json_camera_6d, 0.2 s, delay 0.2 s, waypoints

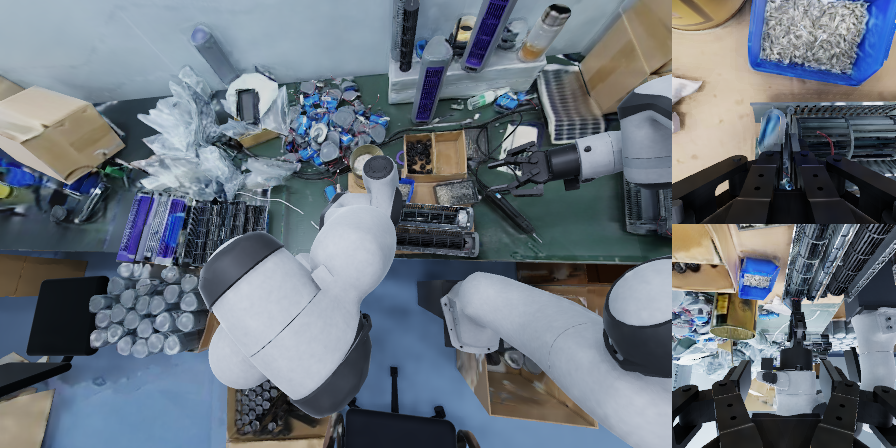R 417 -123 655, -76 12 63, -3 97 -23, 54. L 179 -51 879, 25 24 94, 96 6 -28, 5. Camera 939, -17 -23 -96
{"right": {"position": [0.417, -0.123, 0.655], "rotation": [0.646, 0.198, 0.737, -0.033, 0.972, -0.231], "gripper": 0.054}, "left": {"position": [0.179, -0.051, 0.879], "rotation": [0.123, -0.968, 0.217, 0.959, 0.060, -0.275], "gripper": 0.005}}

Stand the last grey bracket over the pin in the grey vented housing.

{"right": {"position": [0.416, -0.123, 0.656], "rotation": [0.647, 0.197, 0.737, -0.032, 0.972, -0.232], "gripper": 0.054}, "left": {"position": [0.178, -0.050, 0.880], "rotation": [0.130, -0.968, 0.213, 0.961, 0.070, -0.268], "gripper": 0.018}}
